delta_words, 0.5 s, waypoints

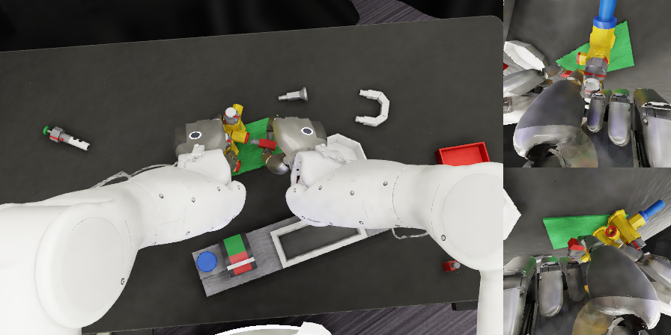R 32 910 278, -35 93 10, -30 0 -95, 12, tips -45 -88 195, -44 -108 194, -28 -76 99, -8 -78 92, 10 -84 81. L -52 886 270, 15 98 11, -50 -2 87, 29, tips -44 81 199, -43 121 200, -19 77 101, 2 79 94, 19 86 84. Camera 956, 0 97 25, 100 0 0

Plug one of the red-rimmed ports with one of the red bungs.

R left 6 up 1 away 2 tipright 1 close 12i500500500 L right 0 close 29t500500500i500500500
